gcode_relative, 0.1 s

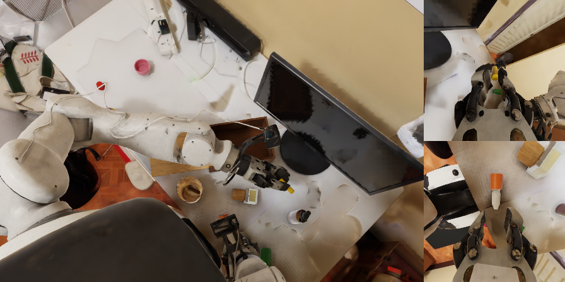R 237 -61 62, 10 40 -91, 97 -26 -1, 43. L 427 -15 177, 49 -83 -25, -45 -49 74, 13. Camera 200 -2 1041, 17 22 -96, 79 -61 0

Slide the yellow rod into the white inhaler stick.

T1 G91 G1 X1.4 Y2.3 Z-4.0 A-0.5 B-0.1 C-0.5 S44.2
T2 G91 G1 X0.0 Y0.0 Z0.0 A0.0 B0.0 C0.0 S0.0
